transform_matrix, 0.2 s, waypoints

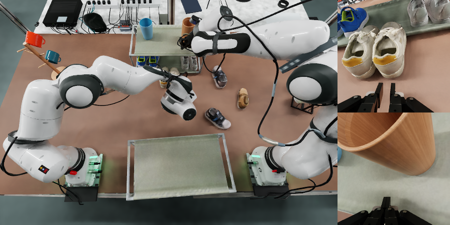R 648 -61 219, 34 43 -83, 6 -90 -44, 0. L 440 -15 39, 73 16 -66, -1 -97 -24, 16. Camera -50 18 932, 35 1 -94, -1 -100 -1
right matrix: 0.938 0.062 0.342 0.648 -0.098 -0.897 0.431 -0.061 0.333 -0.438 -0.835 0.219; gripper: 0.000
left matrix: 0.683 -0.009 0.731 0.440 -0.182 -0.970 0.159 -0.015 0.708 -0.242 -0.664 0.039; gripper: 0.016

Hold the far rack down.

right matrix: 0.938 0.071 0.338 0.645 -0.088 -0.897 0.433 -0.065 0.334 -0.436 -0.835 0.223
left matrix: 0.694 -0.006 0.720 0.439 -0.179 -0.970 0.164 -0.015 0.698 -0.243 -0.674 0.035
